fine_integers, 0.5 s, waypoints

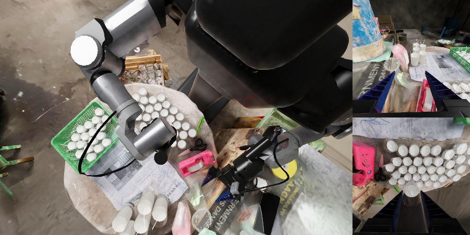R 297 -41 205, -9 0 -100, -4 -100 1, 50. L 382 278 260, 96 -9 -26, -10 -100 0, 84. Camera 277 -3 869, -7 -6 -100, -65 76 0
29668,-4081,20482,31331,-622,-1361,4979,38178,27840,25977,24435,-1211,18765,8359

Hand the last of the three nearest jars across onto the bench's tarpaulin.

34097,-112,22033,31397,-593,-868,701,35689,20251,24720,22749,-4550,17417,8366
